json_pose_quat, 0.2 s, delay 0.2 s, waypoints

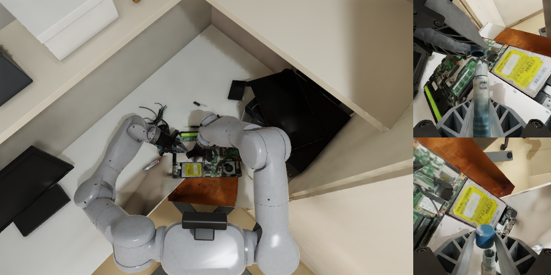R 326 54 106, -31 31 -90, -50 75 43, 19. L 376 107 89, -18 -78 -60, -64 56 -53, 14. Camera 67 0 1232, 31 1 -95, 4 -100 1
{"right": {"position": [0.326, 0.054, 0.106], "rotation": [0.103, 0.293, -0.930, -0.198], "gripper": 0.019}, "left": {"position": [0.376, 0.107, 0.089], "rotation": [0.228, 0.271, -0.852, 0.385], "gripper": 0.014}}

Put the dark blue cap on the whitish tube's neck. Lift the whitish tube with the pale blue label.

{"right": {"position": [0.333, 0.067, 0.105], "rotation": [0.101, 0.290, -0.931, -0.198], "gripper": 0.000}, "left": {"rotation": [0.230, 0.275, -0.849, 0.388], "gripper": 0.000}}
